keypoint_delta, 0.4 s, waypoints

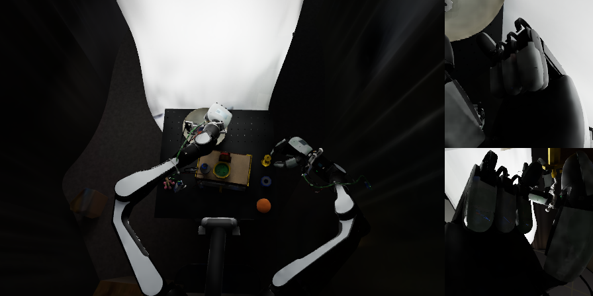R 225 1131 395, -96 15 -23, 24 0 -97, 27, tips 40 97 68, 43 48 76, 23 76 1, 39 72 -12, 53 71 -25. L -21 1096 516, 23 97 -6, 39 -4 92, 32, tips 33 -101 76, 36 -47 83, 15 -76 10, 30 -76 -4, 44 -76 -15. Camera 1184, 1 93 37, 100 -1 0

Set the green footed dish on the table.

R520340463507542502520561492i500500500 L528412423486495553455512526t500495501i500505501
